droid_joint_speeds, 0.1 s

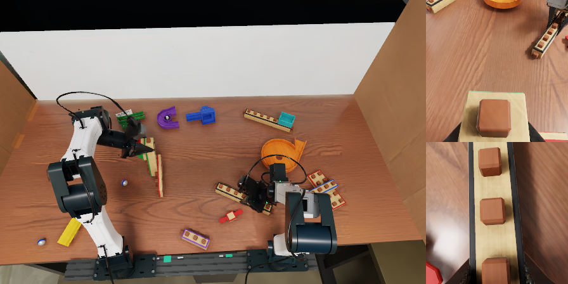R joints -3 82 25 -18 -38 -58, 223 -168 19, 25 57 -78, 89 -46 -5, 32. L joints 9 108 92 -79 58 95, 359 172 203, 9 -84 -54, -99 -12 1, 32. Camera -150 -30 964, 56 -2 -83, -4 -100 0

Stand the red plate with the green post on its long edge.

[0.00, 0.00, 0.00, 0.00, 0.00, 0.00, 1.00, 0.01, -0.01, -0.04, 0.02, -0.01, 0.02, 1.00]
